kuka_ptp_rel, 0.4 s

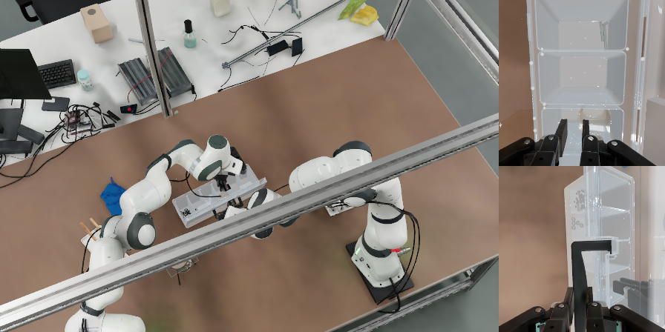R joints 72 14 -11 -133 -83 150 38, 346 -52 126, 67 10 -74, 73 8 68, 17. L joints -25 60 -43 -67 40 113 16, 478 -65 99, 0 0 -100, -99 -10 0, 20. Camera -693 316 2366, 46 -20 -86, -40 -92 0

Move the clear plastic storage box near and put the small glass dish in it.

R: PTP_REL {A1 -0.02, A2 0.00, A3 0.00, A4 0.11, A5 0.00, A6 -0.14, A7 -0.02}
R: GRIP(0.5)
L: PTP_REL {A1 -0.13, A2 -3.93, A3 -1.30, A4 2.13, A5 -2.44, A6 -5.32, A7 1.23}
L: GRIP(19.0)
